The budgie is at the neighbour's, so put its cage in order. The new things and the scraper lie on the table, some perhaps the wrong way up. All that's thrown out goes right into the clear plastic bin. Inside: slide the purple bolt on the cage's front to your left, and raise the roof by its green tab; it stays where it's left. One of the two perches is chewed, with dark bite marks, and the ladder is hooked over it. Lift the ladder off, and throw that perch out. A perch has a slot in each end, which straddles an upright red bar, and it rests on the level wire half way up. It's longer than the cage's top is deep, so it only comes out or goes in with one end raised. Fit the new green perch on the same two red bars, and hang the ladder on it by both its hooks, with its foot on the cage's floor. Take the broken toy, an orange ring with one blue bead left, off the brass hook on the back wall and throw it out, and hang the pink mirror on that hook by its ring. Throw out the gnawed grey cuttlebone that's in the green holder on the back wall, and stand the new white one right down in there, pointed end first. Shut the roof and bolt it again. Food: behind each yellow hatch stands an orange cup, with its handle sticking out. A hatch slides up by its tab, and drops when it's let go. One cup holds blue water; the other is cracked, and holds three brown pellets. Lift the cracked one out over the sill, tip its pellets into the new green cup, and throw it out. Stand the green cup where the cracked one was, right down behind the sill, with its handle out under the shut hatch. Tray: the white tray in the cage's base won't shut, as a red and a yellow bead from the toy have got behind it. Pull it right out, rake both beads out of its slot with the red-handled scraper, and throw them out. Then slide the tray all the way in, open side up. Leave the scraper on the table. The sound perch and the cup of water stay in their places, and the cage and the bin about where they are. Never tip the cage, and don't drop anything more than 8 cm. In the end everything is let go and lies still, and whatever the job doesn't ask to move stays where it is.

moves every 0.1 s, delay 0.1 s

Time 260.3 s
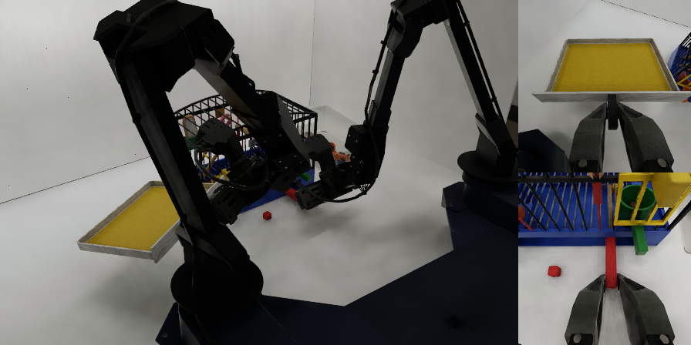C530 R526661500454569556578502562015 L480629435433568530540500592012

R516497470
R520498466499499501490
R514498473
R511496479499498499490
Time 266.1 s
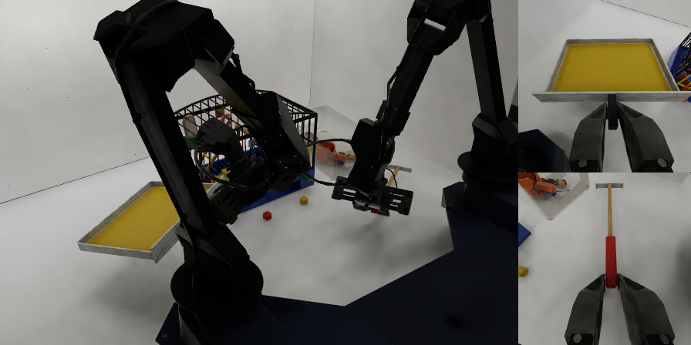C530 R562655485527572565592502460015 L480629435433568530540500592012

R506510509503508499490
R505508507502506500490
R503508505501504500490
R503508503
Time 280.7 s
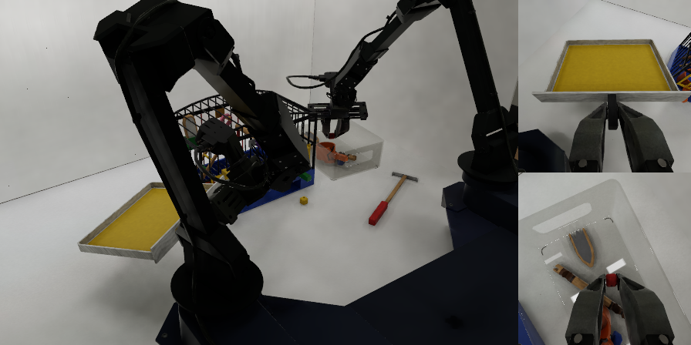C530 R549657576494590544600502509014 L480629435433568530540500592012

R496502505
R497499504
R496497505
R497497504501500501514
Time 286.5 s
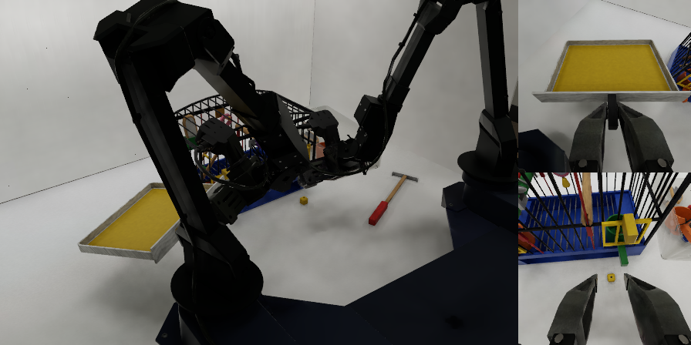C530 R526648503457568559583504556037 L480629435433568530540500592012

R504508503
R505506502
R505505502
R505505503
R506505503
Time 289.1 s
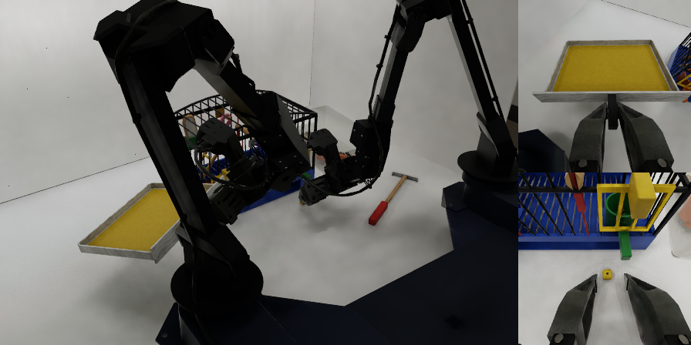C530 R527660506454569556578501563037 L480629435433568530540500592012

R493505504
R493504503
R493505504
R493505504
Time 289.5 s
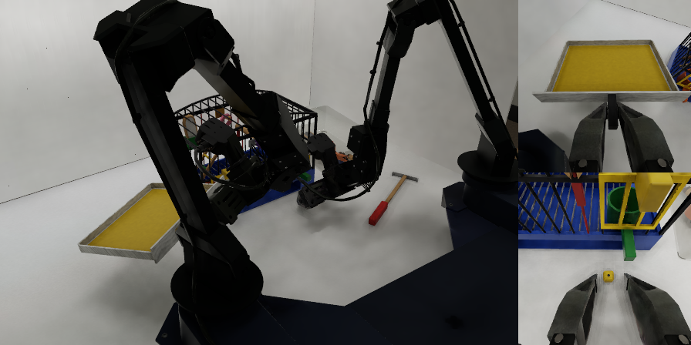C530 R526663506454569556577501563037 L480629435433568530540500592012

R494502503
R495500502
R496500501
R497500501
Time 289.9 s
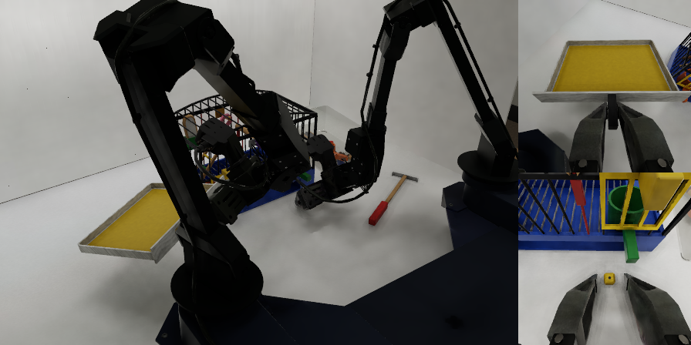C530 R526663507453568557578501563037 L480629435433568530540500592012

R497500500499500500462
R497500501499501500462
R498500502500501500476
R500500501500501500486
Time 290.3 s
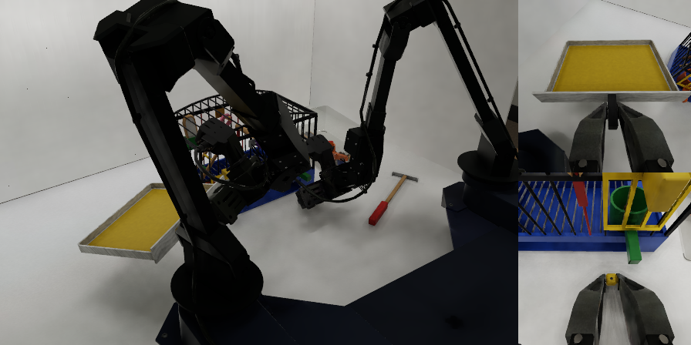C530 R525663507453568556578502563014 L480629435433568530540500592012

R499500501500500500486
R500499501500500500486
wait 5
R505487495 L508499501502502504490
R512474490499501499490 L517499502504505508490
R514468486498501500490 L521499503505508510490
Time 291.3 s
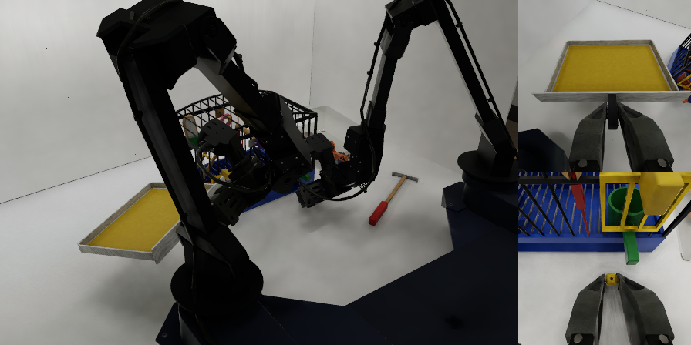C530 R526661507454569557579501562014 L481629435431566531540500592012

R521470487495504500490 L528500499505509509490
R528473491494507498490 L533500495505509509490
R523480495495506499490 L526501495503507506490
R520483505496506499490 L524503493501506503490
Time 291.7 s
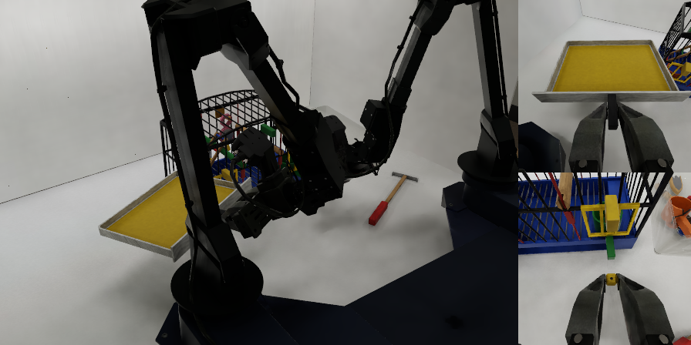C530 R533652505459572556582502557014 L490630434428556542550500587012

R521481516497507499490 L525505490500506500490
R524478524497509499490 L531507488500508500490
R518484518497507500490 L523505491500506500490
R513484520498506501490 L517504495500504499490
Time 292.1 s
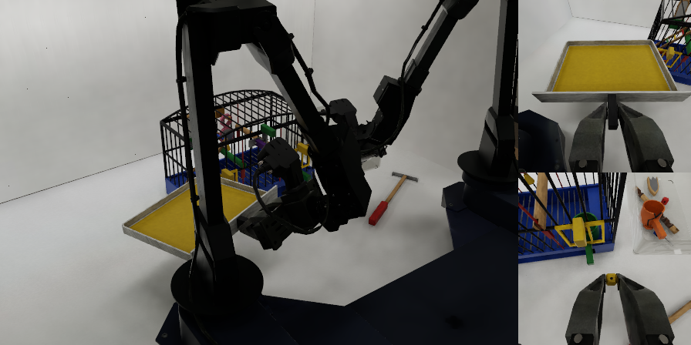C530 R541644512466575556588503548014 L500632430432554549558501581012

R512482523499506501490 L513504497499504498490
R513478530500507502490 L515505498499505498490
R510483524500506502490 L512504498500504498490
R508485525499505502490 L511505500500504499490
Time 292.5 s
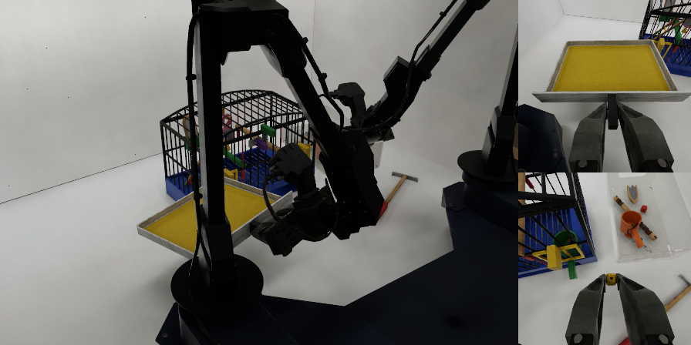C530 R547639521471576558591504541014 L504633429435555552562500578012

R508484528499505502490 L511505501500504499490
R511482535499507503490 L513505502500505499490
R507487526499505503490 L509503502500504499490
R506491527499505502490 L510505503500504499490
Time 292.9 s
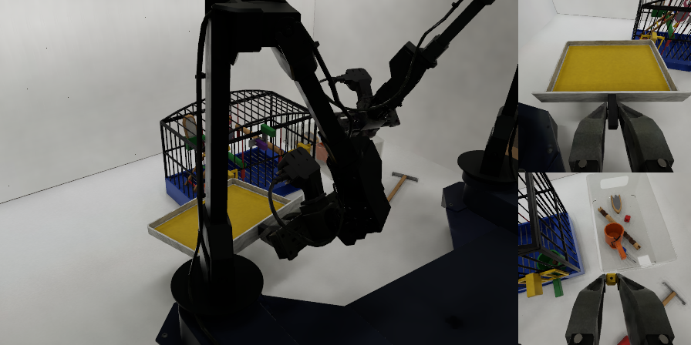C530 R551636529474577558593505536014 L507635430437555554565500576012

R505492531499504501490 L511506504501505499490
R509493538498506501490 L514507505501505499490
R506496528498505501490 L511505504501504499490
R501499529498505501490 L511506504500504499490
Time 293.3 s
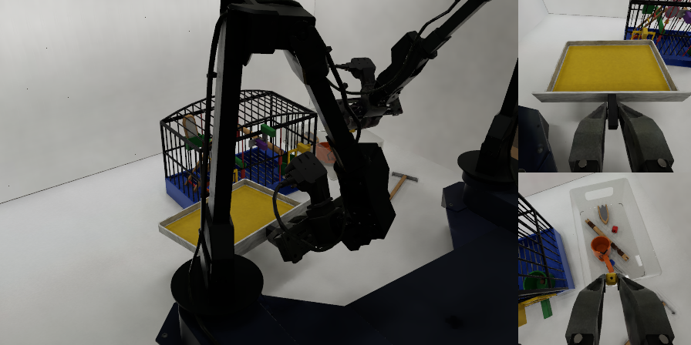C530 R555633540477578558595506530014 L510637431440555558569500572012

R496500533499505501490 L512509505500504500490
R497501541499507501490 L514511506500504500490
R497500531499505501490 L511507505
R491504530499505500490 L511510506500503499490
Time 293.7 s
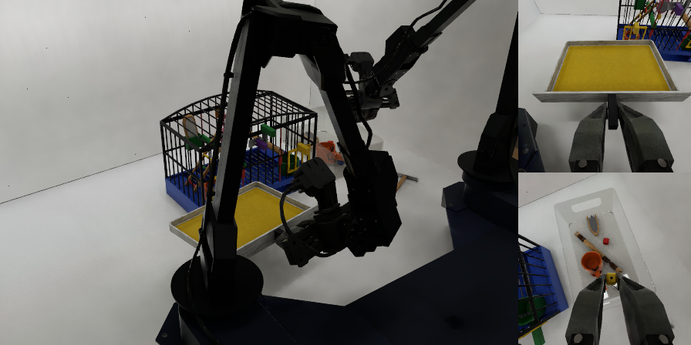C530 R557634553482580558597507522014 L514640433442554561573501569012

R486508532499507499490 L513515508500503499490
R485510536499508498490 L514518509500504500490
R487512531499507498490 L516523514500506499490
R488512525499505499490 L517528517499509497490
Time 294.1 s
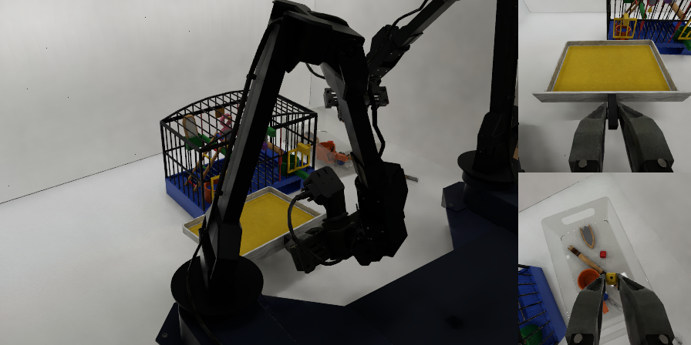C530 R554638562488581557599505515014 L518646435445554564576501565012

R491508515 L512519513499506497490
R492507512501502500490 L509517514498508497490
R492509511501502500490 L507518517497510497490
R492513511 L512518522497510496490
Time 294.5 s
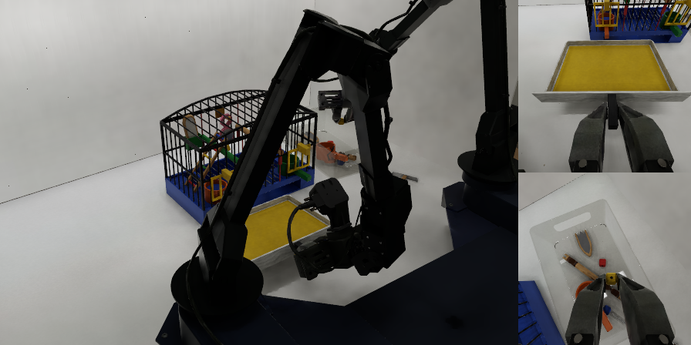C530 R553642567492582557599503510014 L523653440453556568583500556012

R493515510 L517514524498509496490
R493518509 L520510526500505497490
R493521508501499500490 L521508528
R493524508 L519507529502497501490
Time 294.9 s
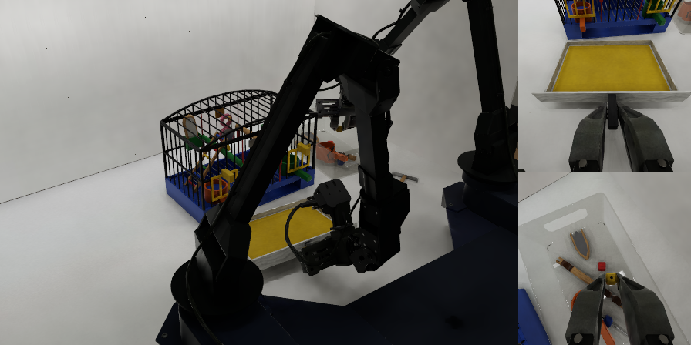C530 R552649570493582556600502508014 L529659448462559571588498548012

R493524508 L517506528502494502490
R494518507 L512502521503494502490
R494507506 L510501518502493501490
R493499504 L508501515502493502490
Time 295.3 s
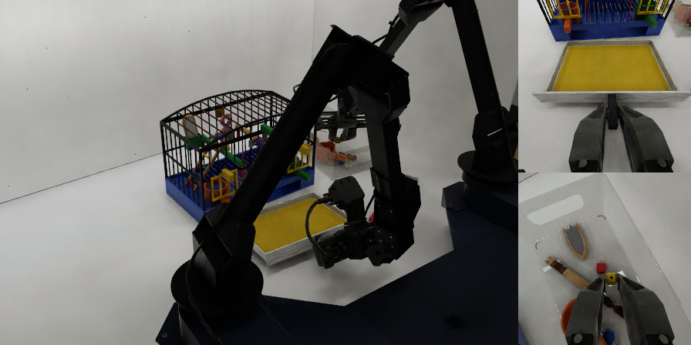C530 R552658571494582556600502509014 L535662457456556570585500553012

R493496503 L506500514502493501490
R493496503501500501514 L505499512502494500490
R494496502501500501514 L504498510501495500490
R494497502501500501511 L503497508501497500490
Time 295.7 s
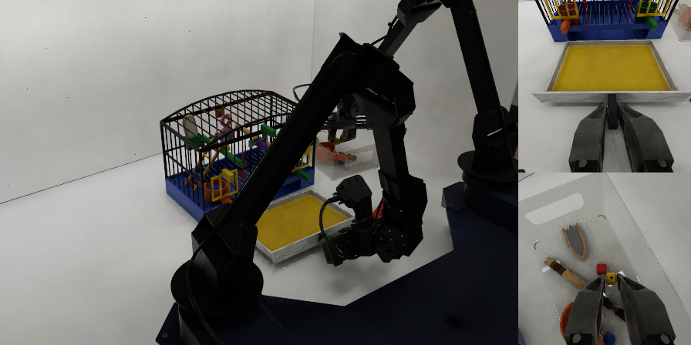C530 R552658572493582557600502508025 L536663462451554568581501558012

R495497501 L501496507
R497498501 L500496507
R497498500 L497495506
R497499499 L495496505
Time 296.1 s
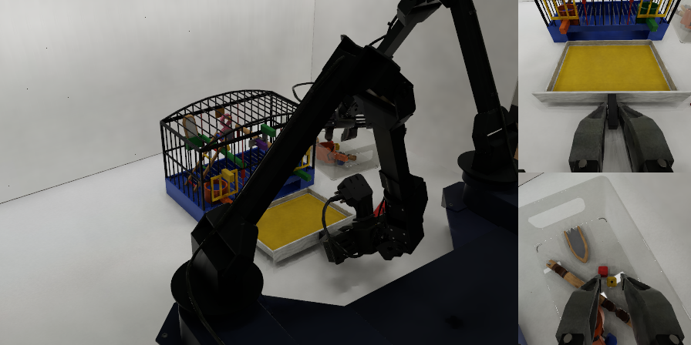C530 R552658573493582557600502508027 L536664463450553568581501559012

R498499499 L495496504
R498500499 L496496502
R498499499 L498496501
L498496500
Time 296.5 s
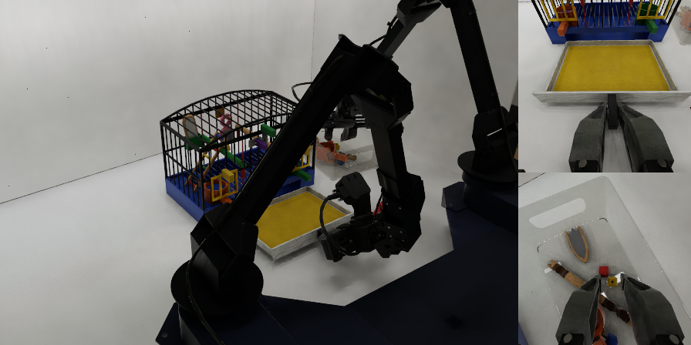C530 R551658572493582557600502508027 L536664465450553568581501559012

L497496500
L499496500
L498496500
L499496500
L500497500
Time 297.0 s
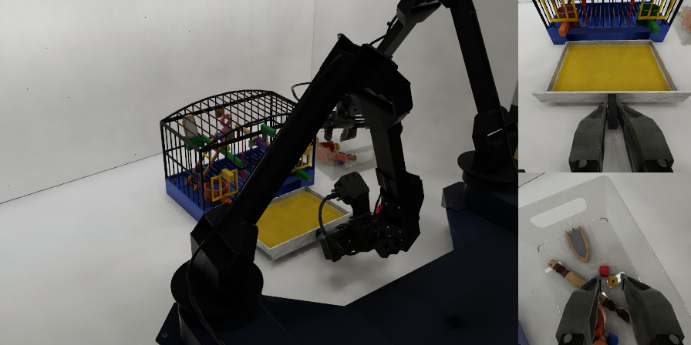C530 R551658572493582557600502509027 L535663464450554568581501559012

hold
hold
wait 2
R501485496 L499501503
R501470492 L497502507501499501490
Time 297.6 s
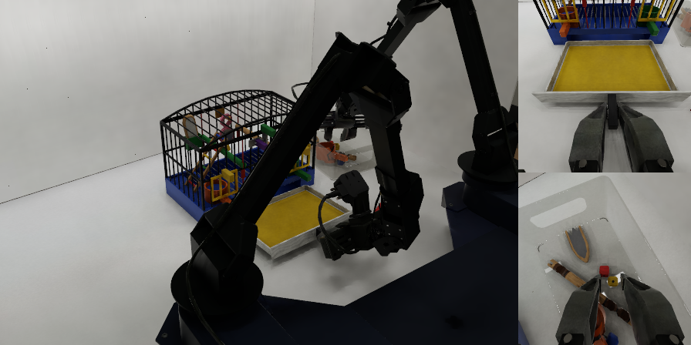C530 R551657572493582557600502509027 L535663465450554568580500559012

R502465489 L497502508
R503464486 L496503508
R505464484 L496505508502501502490
R504467486 L496506508
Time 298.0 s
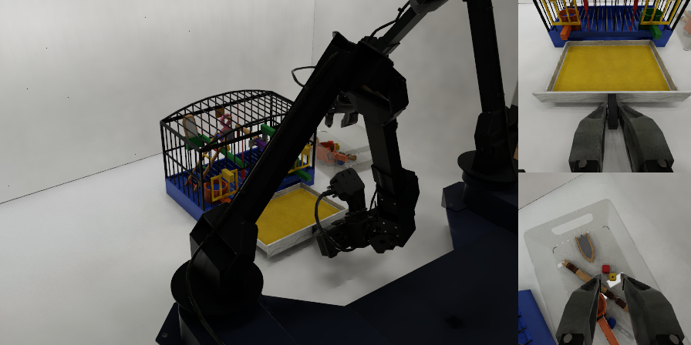C530 R550645570493581558599502510027 L533663467449553568580500560012

R506472483499501501523 L495506508
R507477482499501500523 L494506507501500502490
R507480482499500500513 L495505507
R505488487 L497505504
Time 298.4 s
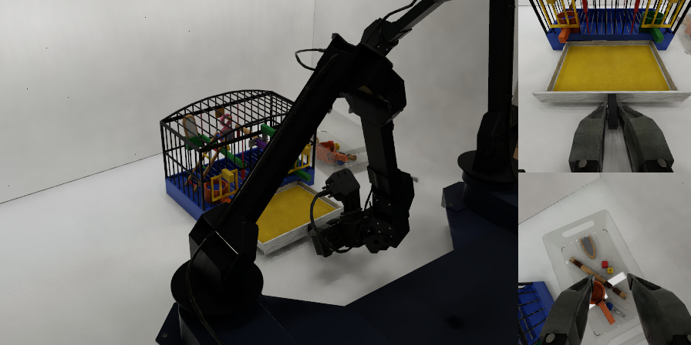C530 R551634565492581558600503509048 L531664469448551569580500560012

R505492489499500499520 L499504503
R504493489499500499520 L499504502
R504493490499500499512 L500503501
R503494492 L500503501
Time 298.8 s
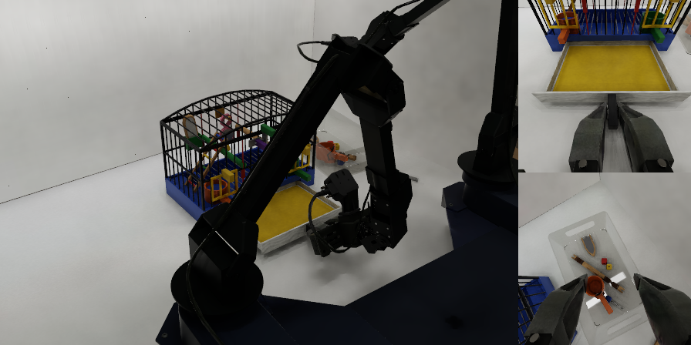C530 R552629563492581558600503509067 L531664470448551569580500560012

R503496493 L500503501
R503497493 L501502501
R502496492
R503498492
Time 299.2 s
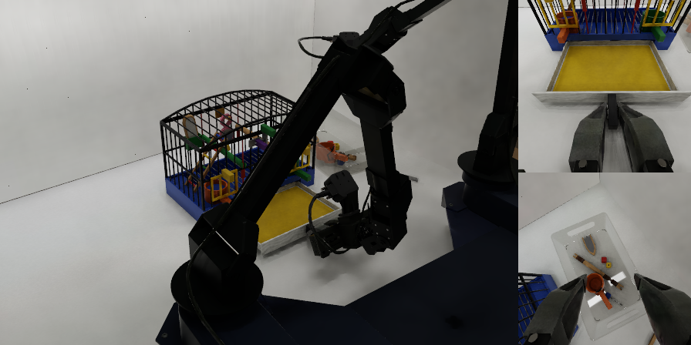C530 R552626561492581558600503509068 L530665470448550569580501560012

R503500494
R503503496
R503505496
R503504497
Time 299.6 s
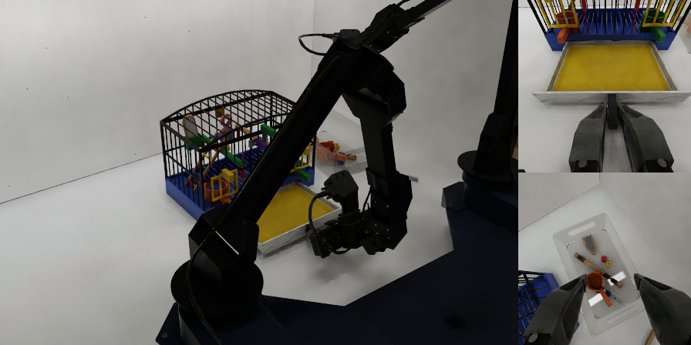C530 R552624560492581558600503509068 L530665470448550569580500560012

R503504497
R503505497
R502504497
R501502499
hold
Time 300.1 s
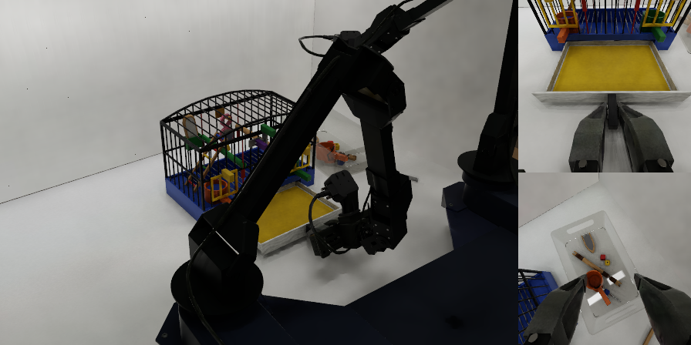C530 R553625560493582557600502509068 L531665470448550569580500560012

hold
L492500511
L485501522
L477502531
L475502532
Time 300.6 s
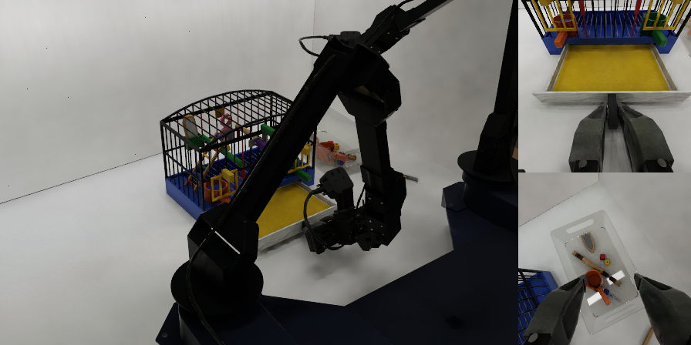C530 R553625559493582557600502509068 L528665475448550569580500560012

L476502533
L477502532
L477502532
L478502530
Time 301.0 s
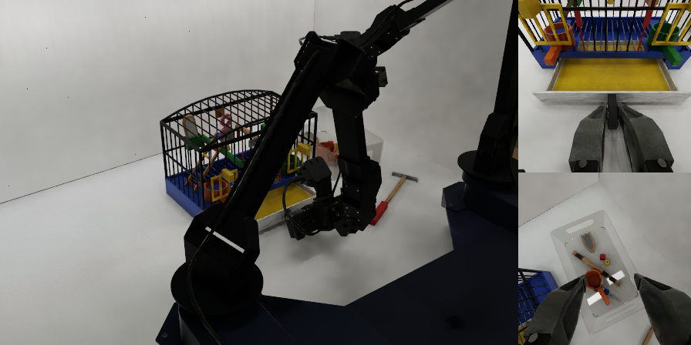C530 R553625559493582557600502509068 L518665487448550569580500561012

L485501522
L487501518498501500490
L489502516
L490501514
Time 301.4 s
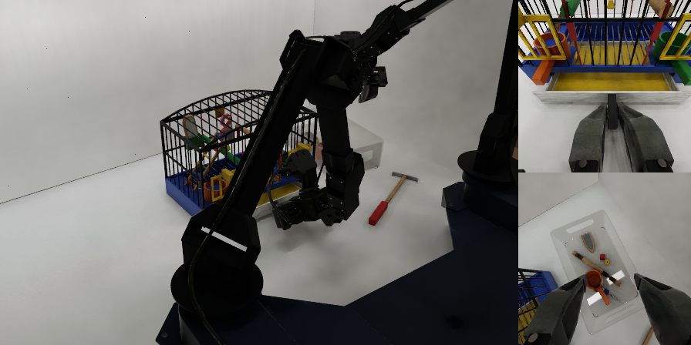C530 R553625559493582557600502509068 L514666493448550569580500560012

L492501513
L493501511
L494501511
L496500508
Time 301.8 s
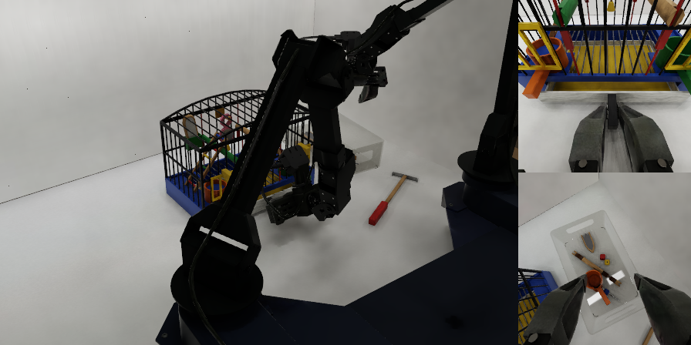C530 R553625559493582557600502509068 L511666497448551569580500560012

L496501506
L496500507
L494500508
L494500509
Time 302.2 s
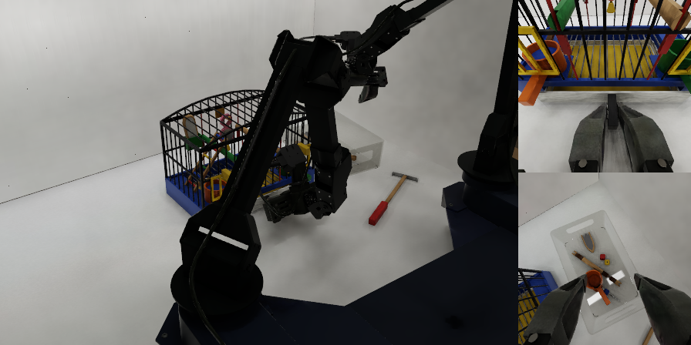C530 R553625559493582557600502509068 L509666499448551569580500560012

L496500507
L497500504
L499499503
L500499502
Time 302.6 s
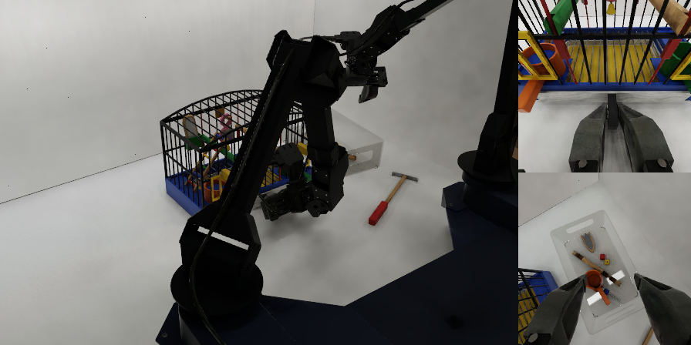C530 R553625559493582557600502509068 L508666501448551569580500560012

hold
L500499502
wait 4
L500500500500500500523
L500499501501500500523
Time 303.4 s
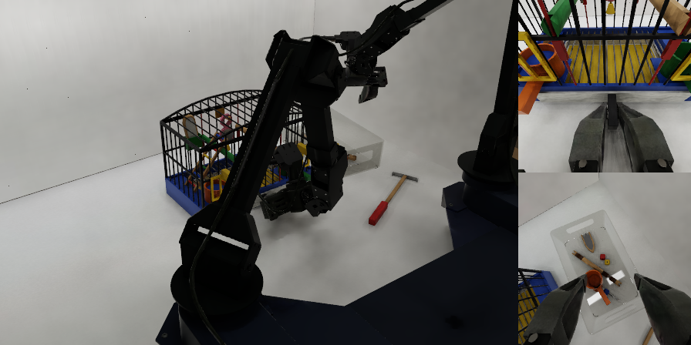C530 R553625559493582557600502509068 L508666501448551569580501560014

L500499501500501500518
hold
hold
hold
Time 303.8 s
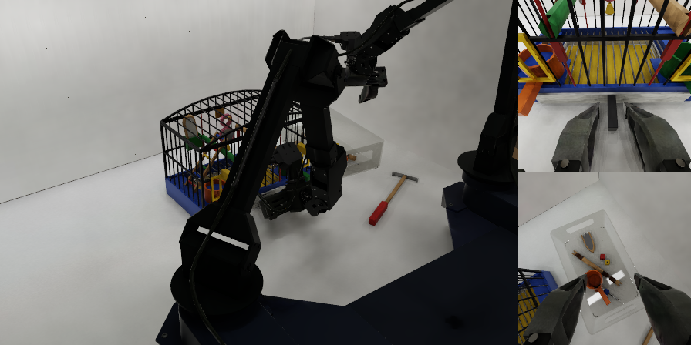C530 R553625559493582557600502509068 L508666501449551569580501559034

hold
L509485486
L517472473
L521468471
L518473475
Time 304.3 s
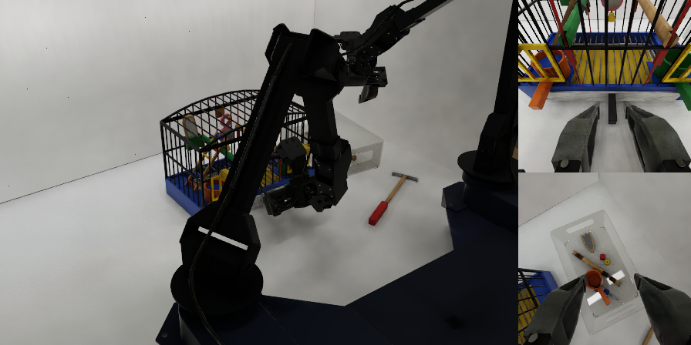C530 R553625559493582557600502509068 L513659496449551569580500559034

L509479482500500501509
L504482486500499501509
L503479487500500501516
L505474487499500500512
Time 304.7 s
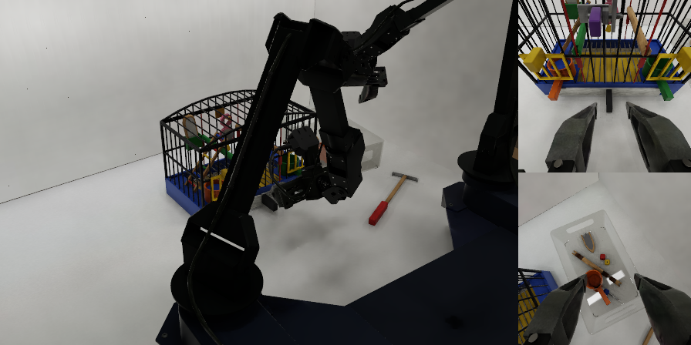C530 R553625559493582557600502509068 L515652492449551569580499560044

L508467487499500500523
L511464486499500500517
L508476490500500501510
L504490493
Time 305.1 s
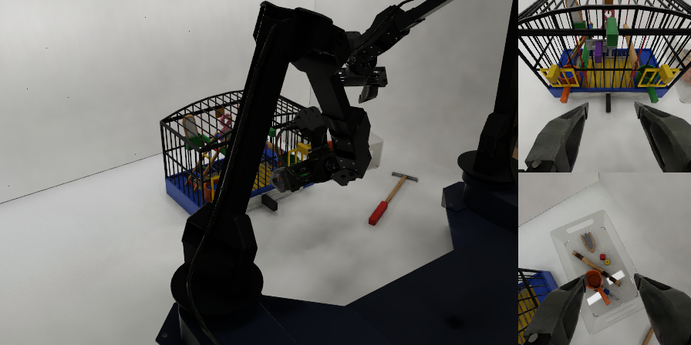C530 R553625559493582557600502509068 L518641489449551569580499560068

L500500495
L499501497
L500501497
L501501497
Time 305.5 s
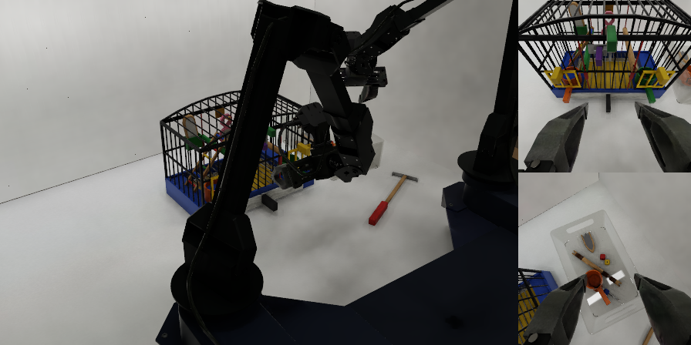C530 R553625559493582557600502509068 L518639488448550569580499560069

L501501498
hold
hold
hold
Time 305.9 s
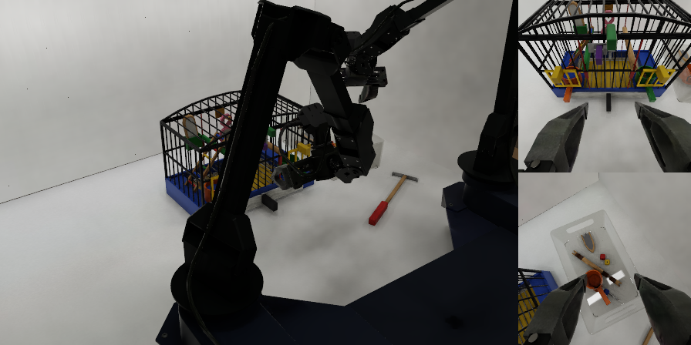C530 R553625559493582557600502509068 L518639487448551569580500560069

hold
hold
hold
hold
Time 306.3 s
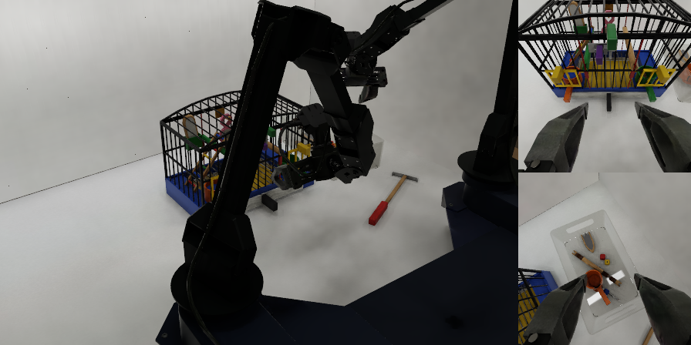C530 R553625559493582557600502509068 L518639487448551569580500560069

hold
hold
hold
hold
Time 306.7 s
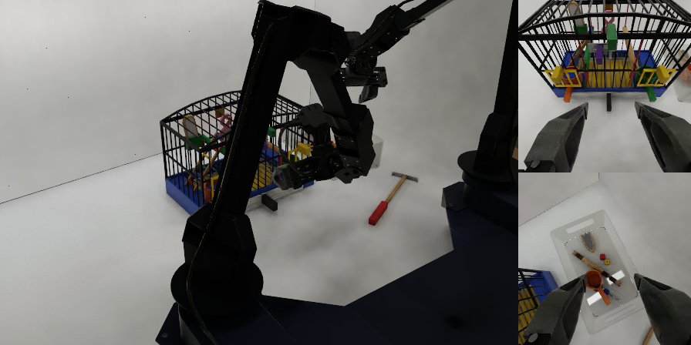C530 R553625559493582557600502509068 L518639487448551569580500560069

hold
hold
hold
hold
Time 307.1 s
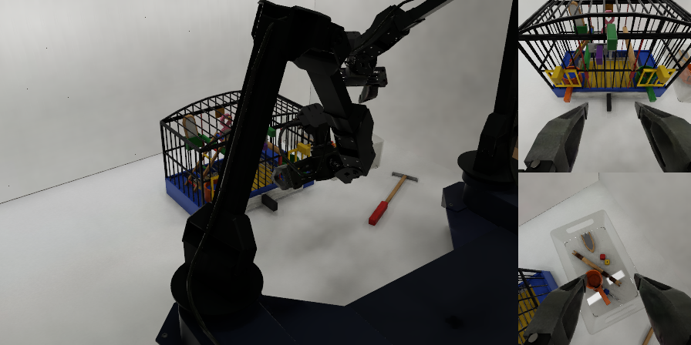C530 R553625559493582557600502509068 L518639487448551569580500560069

done
